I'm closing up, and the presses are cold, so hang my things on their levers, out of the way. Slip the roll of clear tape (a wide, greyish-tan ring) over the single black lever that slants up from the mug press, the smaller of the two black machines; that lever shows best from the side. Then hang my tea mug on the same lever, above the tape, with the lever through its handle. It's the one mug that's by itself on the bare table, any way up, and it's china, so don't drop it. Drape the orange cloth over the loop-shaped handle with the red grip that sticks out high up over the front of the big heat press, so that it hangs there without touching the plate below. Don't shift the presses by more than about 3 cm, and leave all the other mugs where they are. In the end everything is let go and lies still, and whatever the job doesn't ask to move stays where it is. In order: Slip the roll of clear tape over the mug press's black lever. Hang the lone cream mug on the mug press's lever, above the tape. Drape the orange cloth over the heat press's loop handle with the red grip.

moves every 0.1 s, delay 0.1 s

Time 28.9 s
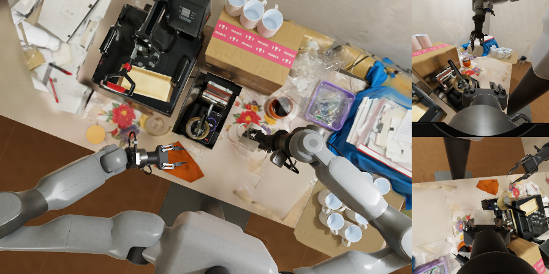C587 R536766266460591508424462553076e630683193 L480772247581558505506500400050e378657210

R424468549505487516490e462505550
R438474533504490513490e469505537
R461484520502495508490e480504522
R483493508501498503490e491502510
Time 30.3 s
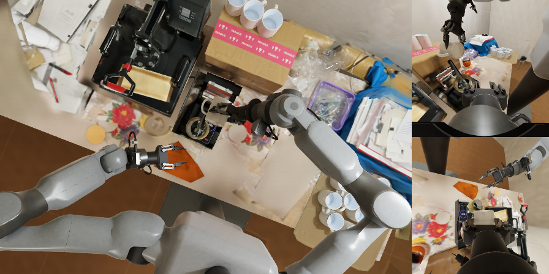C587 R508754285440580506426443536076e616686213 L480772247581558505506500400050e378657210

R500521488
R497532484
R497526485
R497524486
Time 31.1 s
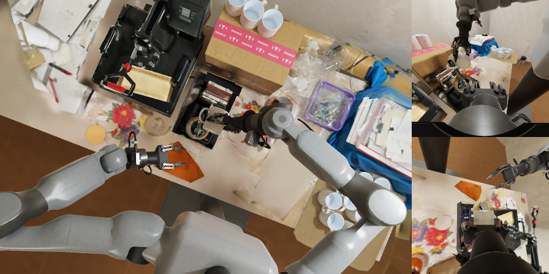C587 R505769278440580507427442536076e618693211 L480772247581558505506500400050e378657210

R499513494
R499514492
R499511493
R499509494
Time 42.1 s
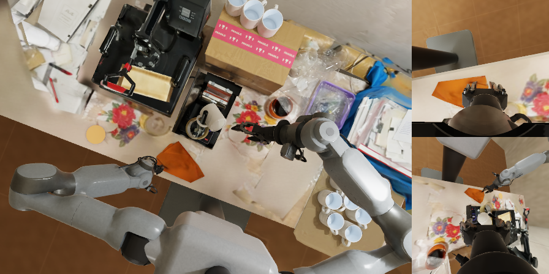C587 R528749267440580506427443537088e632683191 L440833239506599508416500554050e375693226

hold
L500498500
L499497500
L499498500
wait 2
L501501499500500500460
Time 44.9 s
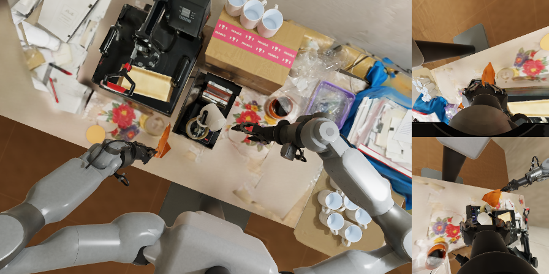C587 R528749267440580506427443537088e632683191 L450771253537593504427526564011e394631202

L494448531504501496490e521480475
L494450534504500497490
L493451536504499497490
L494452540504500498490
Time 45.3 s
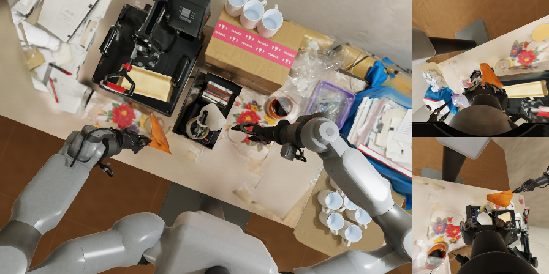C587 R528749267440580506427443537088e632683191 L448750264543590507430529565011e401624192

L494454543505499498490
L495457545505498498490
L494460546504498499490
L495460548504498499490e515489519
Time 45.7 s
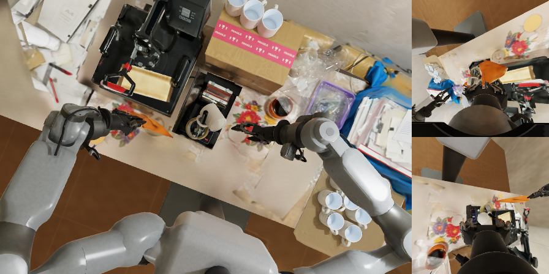C587 R528749267440580506427443537088e632683191 L447732280546588512430528565011e403622192

L495461548504498499490e518488522
L493462547504498500490
L494461548505498499490
L496460548505498499490e517492524
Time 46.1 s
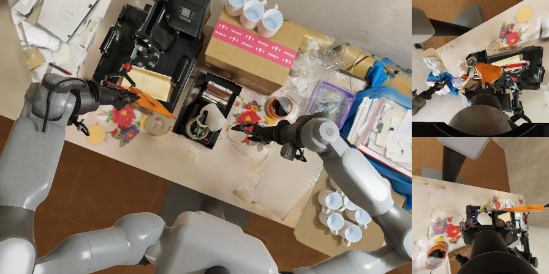C587 R528749267440580506427443537088e632683191 L446717299547586517429526565011e408619200

L496461548504498499491e522491527
L496477529503499500491
L497492511
hold
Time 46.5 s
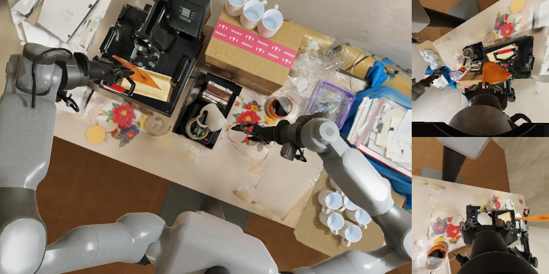C587 R528749267440580506427443537088e632683191 L445705313548585522428525565011e413617208

hold
hold
hold
hold
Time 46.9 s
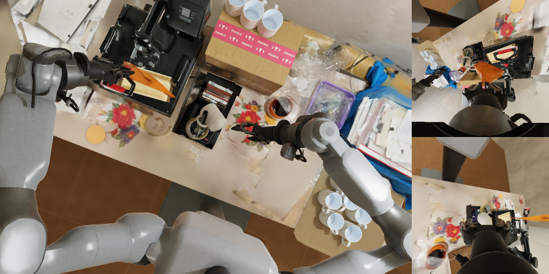C587 R528749267440580506427443537088e632683191 L445705313548585522428525565011e413617208

hold
hold
hold
hold
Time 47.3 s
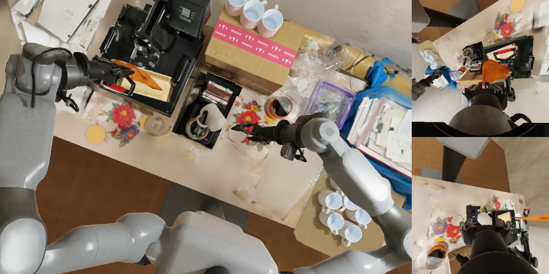C587 R528749267440580506427443537088e632683191 L445705313548585522428525565011e413617208

hold
hold
hold
hold
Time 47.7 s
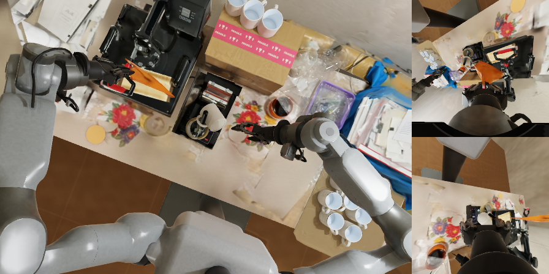C587 R528749267440580506427443537088e632683191 L445705313549585522428525565011e413617208

hold
hold
hold
hold
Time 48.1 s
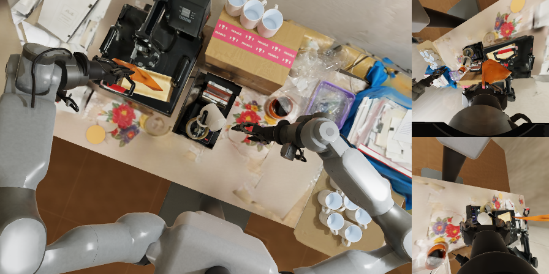C587 R528749267440580506427443537088e632683191 L445705313548585522428525565011e413617208

hold
hold
hold
hold
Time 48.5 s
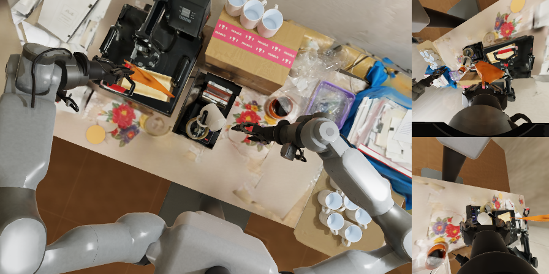C587 R528749267440580506427443537088e632683191 L445705313548585522428525565011e413617208

hold
hold
hold
hold
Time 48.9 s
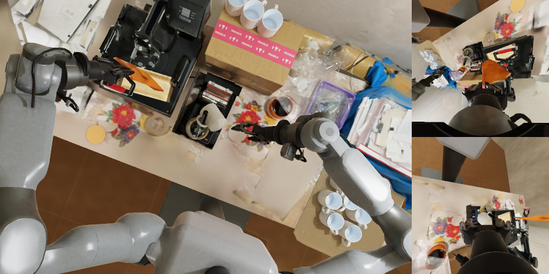C587 R528749267440580506427443537088e632683191 L445705313549585522428525565010e413617208

hold
hold
hold
hold
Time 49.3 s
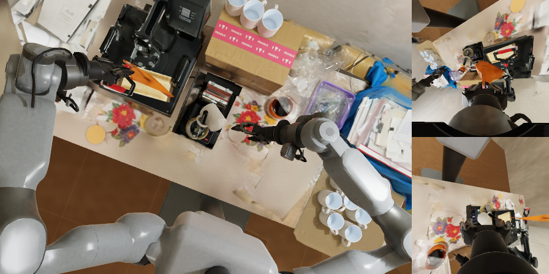C587 R528749267440580506427443537088e632683191 L445705313549585522428525565010e413617208

hold
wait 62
L485503503499497501492
L471506507499495502492
L471506507499496502492
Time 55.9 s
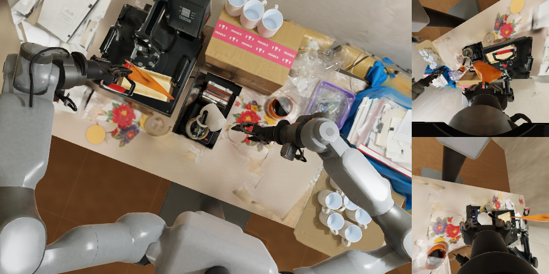C587 R528749267440580506427443537088e632683191 L441706314547585523426524563010e413617209

L472506506498496501492e508498510
L467506507498495502492e509498512
L469506506499495503492
L471507504499494502492
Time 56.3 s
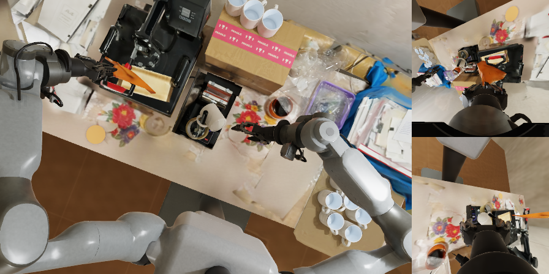C587 R528749267440580506427443537088e632683191 L429708316544587523422524558010e414618212

L468511502498492502492
L472511501498493502492e507499509
L474513501498493502492e509498511
L470517501497491503492
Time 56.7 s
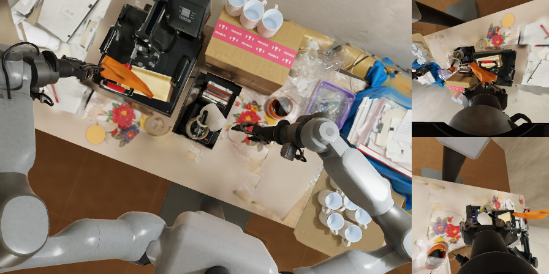C587 R528749267440580506427443537088e632683191 L418712317540588526416524549010e414618214

L474515500497492503492
L477518499498493502492
L475522501498491502492
L479521499497492502492e506501514
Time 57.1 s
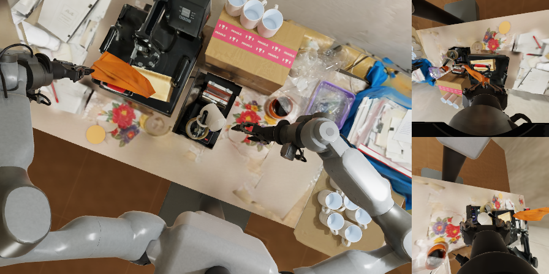C587 R528749267440580506427443537088e632683191 L407719318534590527410522539010e414619218

L482522499498494502492e508501516
L480527499498494503492
L483525498497495502492
L489527498498497501492
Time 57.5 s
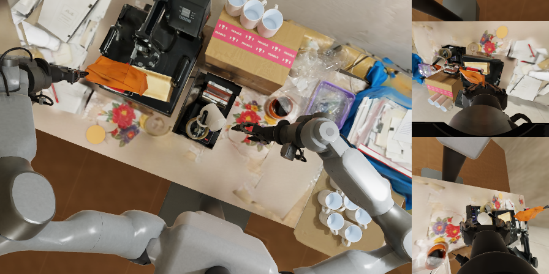C587 R528749267440580506427443537088e632683191 L399729318529592528407520529010e415621223

L490527500499498502492
L492528498
L496516498
L498513498
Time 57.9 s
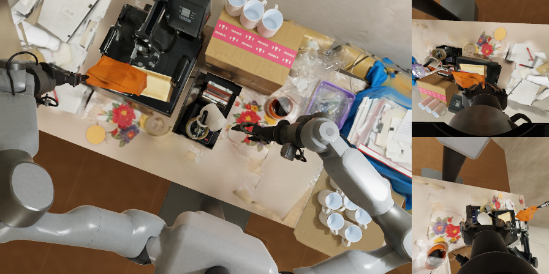C587 R528749267440580506427443537088e632683191 L395738318526593527405519527010e412624227

L498513499
L499516498499500501492e500504508
L500513499e502503507
L500510499
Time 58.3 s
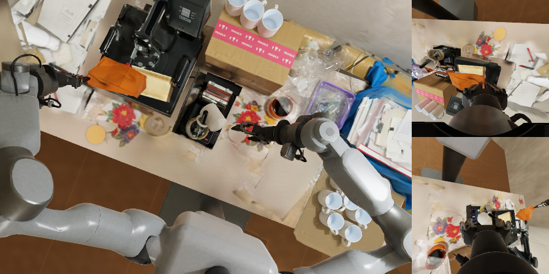C587 R528749267440580506427443537088e632683191 L394743318525593527405518527010e411626228

L500508499
L500508499
L500508499
L500509499
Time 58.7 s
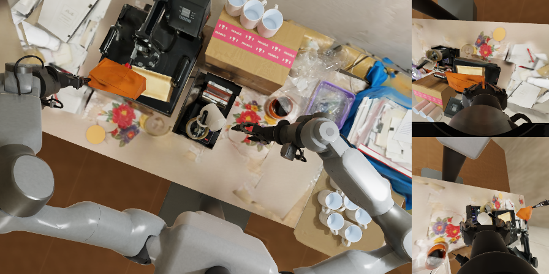C587 R528749267440580506427443537088e632683191 L394746318525593527405518527010e410627230

L501506499
L501503499
hold
hold
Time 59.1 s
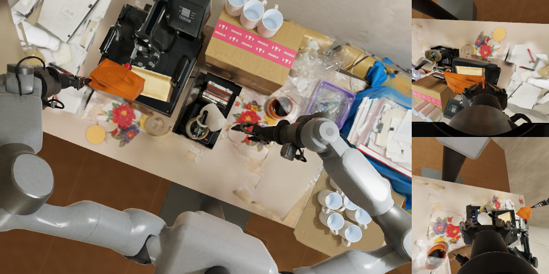C587 R528749267440580506427443537088e632683191 L394748318525593527405518526009e410628230

hold
hold
hold
hold
hold
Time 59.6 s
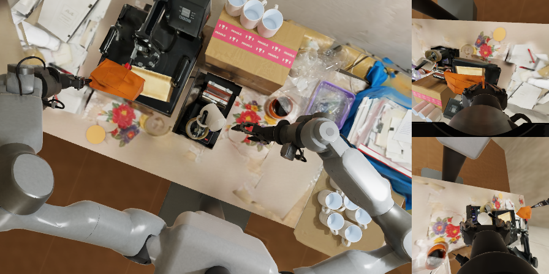C587 R528749267440580506427443537088e632683191 L394748318525593527405518527009e410628230

hold
L500500500500500501522
L500500500500500501522
L501499500500500500518
L500499500500500500505
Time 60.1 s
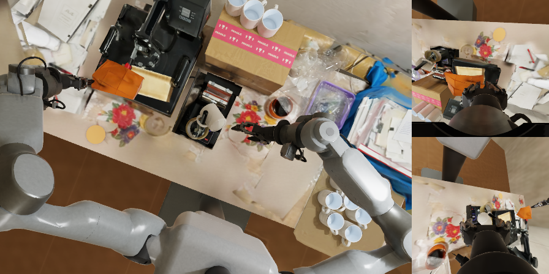C587 R528749267440580506427443537088e632683191 L394748318525593527405518527027e410628230

hold
hold
hold
L489490500
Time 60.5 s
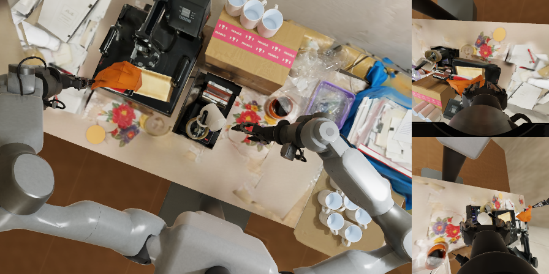C587 R528749267440580506427443537088e632683191 L394748318525593527405518527030e410628230

L479480500
L472474494506502499500
L474474486512504496500
L481481476514504494500
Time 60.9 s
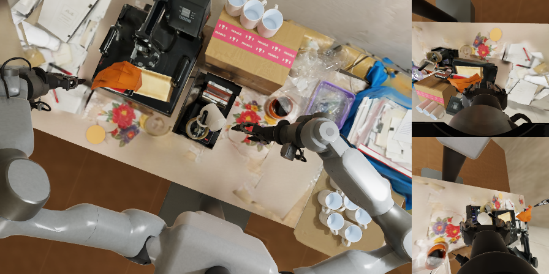C587 R528749267440580506427443537088e632683191 L387740316527591531406518531030e408627226

L489487472514505493500
L493490474513505493500
L493492478511504494500
L495494482509504495500
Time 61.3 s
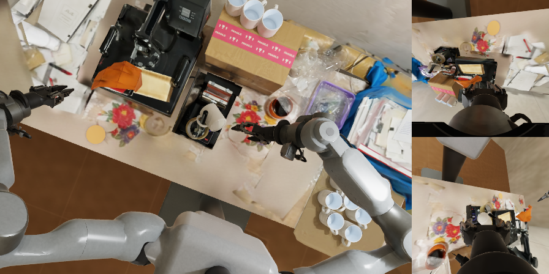C587 R528749267440580506427443537088e632683191 L382734307538581546411518541030e401627211

L497497490505502497500
L498498492504501498500
L499497492505502498500
L497498490505502497500
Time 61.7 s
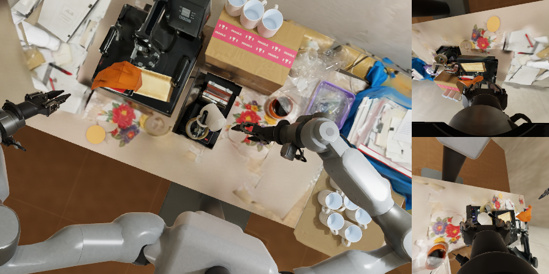C587 R528749267440580506427443537088e632683191 L380732303542575551413518546030e397628205

L498498492504502498500
L497498493504501498500
L498497494504501498500
L498498494503501498500
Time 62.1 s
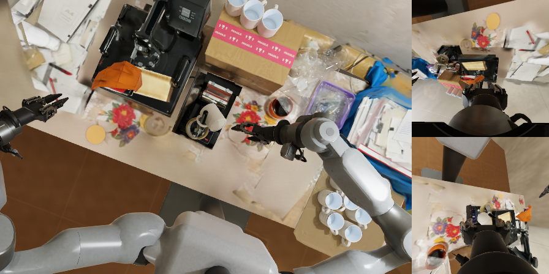C587 R528749267440580506427443537088e632683191 L379731299546570555415517549030e395629201

L499499496502501499500
L499500498
hold
hold
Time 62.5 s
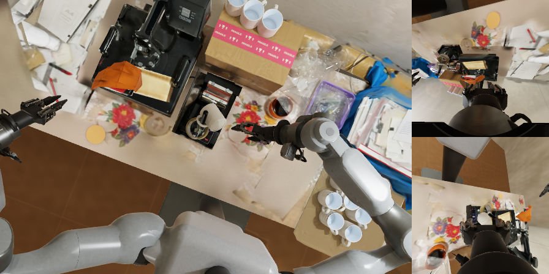C587 R528749267440580506427443537088e632683191 L379730298547568556415517550030e394630200

hold
hold
hold
hold
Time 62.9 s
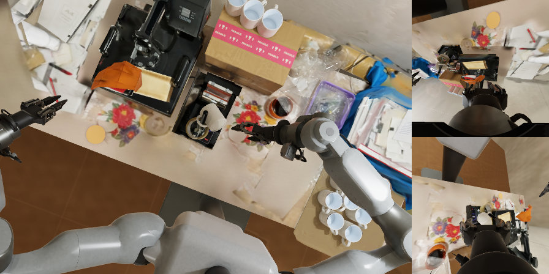C587 R528749267440580506427443537088e632683191 L379730298547568556415517550030e394630200

hold
hold
hold
hold
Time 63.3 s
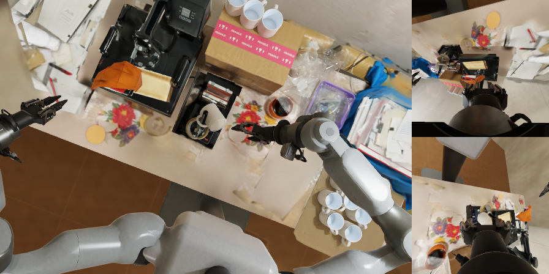C587 R528749267440580506427443537088e632683191 L379730298547568556415517550030e394630200

hold
hold
hold
hold
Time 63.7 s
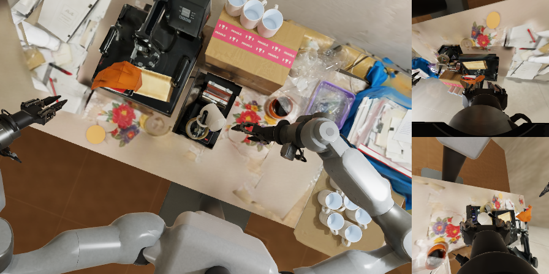C587 R528749267440580506427443537088e632683191 L379730298547568556415517550030e394630200

done
